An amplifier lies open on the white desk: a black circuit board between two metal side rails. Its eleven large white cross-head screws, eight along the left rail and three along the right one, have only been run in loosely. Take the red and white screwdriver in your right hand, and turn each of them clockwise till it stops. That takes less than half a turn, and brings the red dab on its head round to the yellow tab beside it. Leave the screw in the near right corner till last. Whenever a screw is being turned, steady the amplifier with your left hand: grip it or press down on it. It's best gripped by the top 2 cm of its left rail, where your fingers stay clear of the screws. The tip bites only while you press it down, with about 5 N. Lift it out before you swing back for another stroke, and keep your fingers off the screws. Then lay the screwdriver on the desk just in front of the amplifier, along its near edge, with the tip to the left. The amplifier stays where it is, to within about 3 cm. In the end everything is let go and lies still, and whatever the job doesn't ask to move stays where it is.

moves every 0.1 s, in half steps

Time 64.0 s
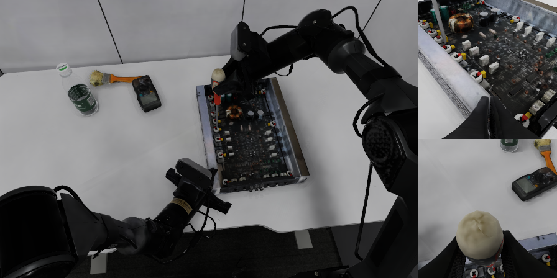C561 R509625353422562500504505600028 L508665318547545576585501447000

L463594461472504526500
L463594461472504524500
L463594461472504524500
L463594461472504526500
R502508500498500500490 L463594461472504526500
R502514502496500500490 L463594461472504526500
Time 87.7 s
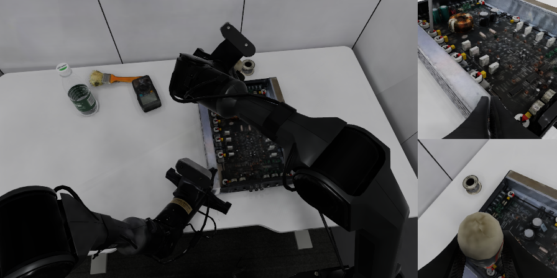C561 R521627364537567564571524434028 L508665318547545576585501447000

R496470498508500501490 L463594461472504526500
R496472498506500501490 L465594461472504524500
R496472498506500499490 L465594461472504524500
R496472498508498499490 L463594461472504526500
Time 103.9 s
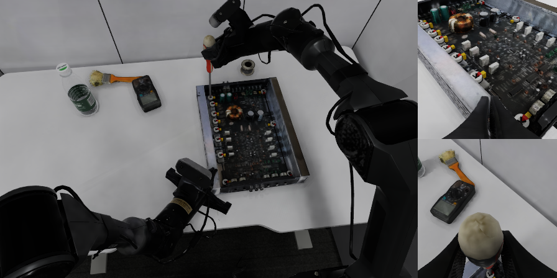C561 R505627383434561544557503582028 L508665318547545576585501447000

R503572488481546488490 L463594461472504524500
R503574486481546488490 L463594461472504524500
R505576484481544488490 L463594463472504526500
R506578482481540486490 L463594463472504526500
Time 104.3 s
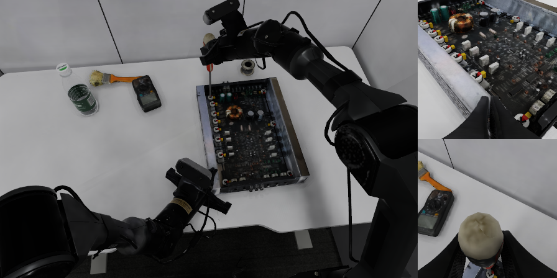C561 R505627384449562559578504563028 L508665318547545576585501447000

R508578481481536486490 L463594461472504526500
R510580481481534486490 L465594461472504524500
R514580481481534488490 L463594461472504524500
R516580479481534488490 L463594461472504526500
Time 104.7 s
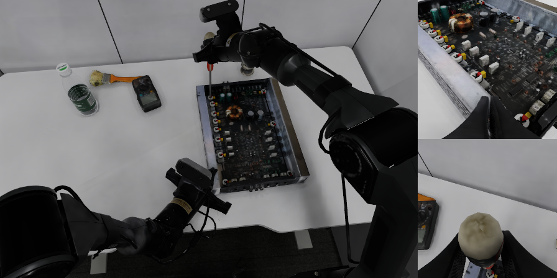C561 R506627385462563568589505546028 L508665318547545576585501447000

R516578479483534488490 L463594461472504526500
R518578479483534487490 L463594461472504526500
R516576479485538489490 L463594461472504524500
R518572481485542489490 L463594461472504524500
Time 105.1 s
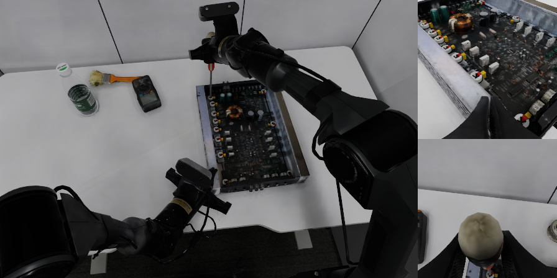C561 R507627386475562574596506528028 L508665318547545576585501447000

R516570481485546491490 L463594461472504526500
R516570479487550491490 L463594461472504526500
R516568479487552491490 L463594463472504526500
R512566477489552491490 L463594463472504524500
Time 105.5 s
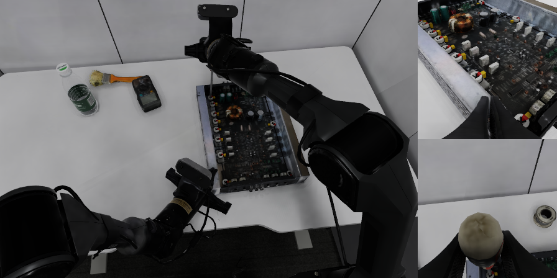C561 R509627385493562578600507503028 L508665318547545576585501447000

R510564475489552491490 L463594461472504524500
R508564473491552493490 L463594461472504526500
R507562470491552493490 L463594461472504526500
R503562470493552493490 L463594461472504526500
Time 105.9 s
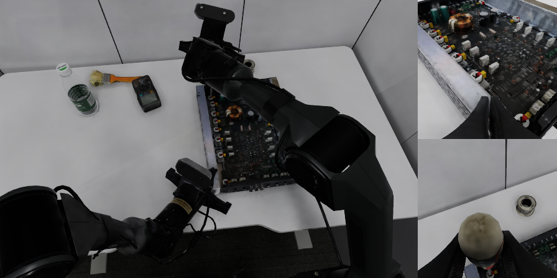C561 R511627384515561578596509475028 L508665318547545576585501447000

R499560468493550491490 L463594461472504524500
R495560467493550491490 L463594461472504524500
R496518480500534496490 L463594461472504526500
R497478492508516499490 L463594461472504526500
